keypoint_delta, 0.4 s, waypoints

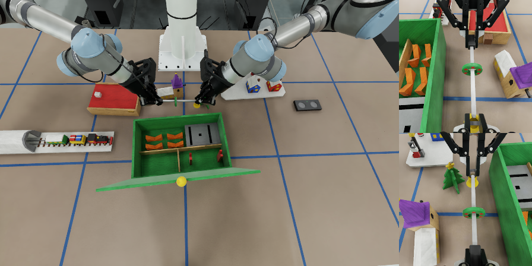R -139 606 417, 47 88 3, 5 0 -100, 17. L 25 601 426, -56 83 -3, -5 0 100, 16. Camera 707, 4 91 42, 100 -5 0

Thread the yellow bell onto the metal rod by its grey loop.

R500500500501500484499500516 L494499499499500485498500516
